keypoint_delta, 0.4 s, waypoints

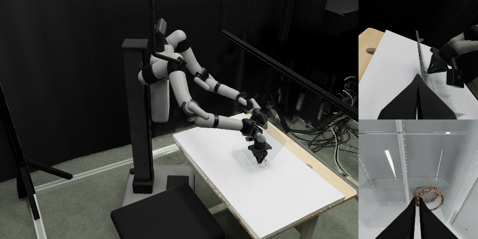R 407 1190 1361, 9 99 -9, 93 -5 35, 6. L 462 1101 1535, 20 11 -97, -88 -42 -23, 0. Base. Camera 1220, 0 56 83, 100 0 0

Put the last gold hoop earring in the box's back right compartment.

R500503500486502497514500508 L500500500500500500500500499
